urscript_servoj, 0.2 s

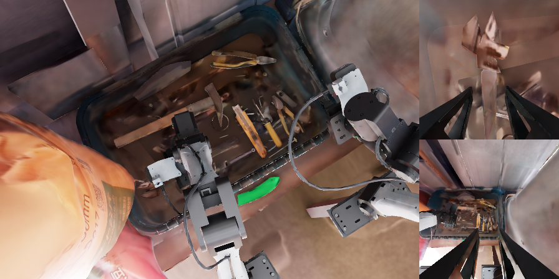R joints 21 69 105 -84 15 16, 248 -150 1171, 70 0 -71, 0 -100 0, 35. L joints -14 120 65 -38 -20 -99, 332 178 735, 2 34 -94, 100 -9 -1, 56. Camera 164 174 2222, 13 -8 -99, -52 -85 0
servoj([0.3663, 1.2117, 1.8388, -1.4601, 0.2581, 0.2714]) # right
rq_move(165) # right
servoj([-0.2407, 2.0976, 1.1361, -0.6719, -0.3447, -1.7305]) # left
rq_move(110) # left

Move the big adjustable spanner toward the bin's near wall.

servoj([-0.2407, 2.0976, 1.1350, -0.6714, -0.3447, -1.7305]) # left
rq_move(213) # left
